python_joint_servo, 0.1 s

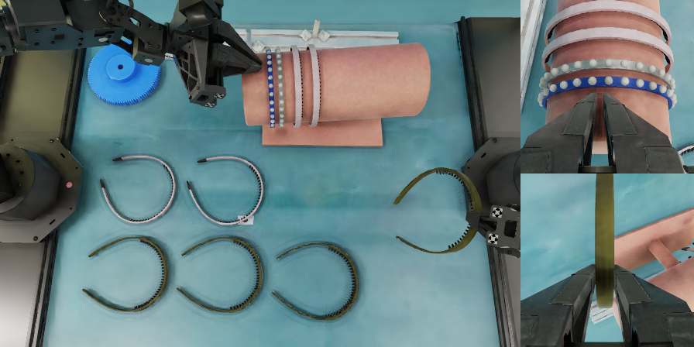R joints 58 -35 48 -30 81 -21, -80 -291 186, 29 41 -86, 4 89 45, 11. L joints 28 -5 31 111 -22 -99, 152 24 211, 5 -84 -54, -100 -6 -1, 0. Camera -149 2 690, 26 3 -96, 1 -100 -2
right.servo_j([1.009, -0.617, 0.832, -0.531, 1.407, -0.361])
right.gripper.move(0.011)
left.servo_j([0.495, -0.092, 0.547, 1.933, -0.391, -1.720])
left.gripper.move(0.000)

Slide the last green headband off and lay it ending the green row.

right.servo_j([1.296, -0.505, 0.893, -0.670, 1.386, 0.050])
right.gripper.move(0.000)
left.servo_j([0.499, -0.080, 0.561, 1.938, -0.400, -1.715])
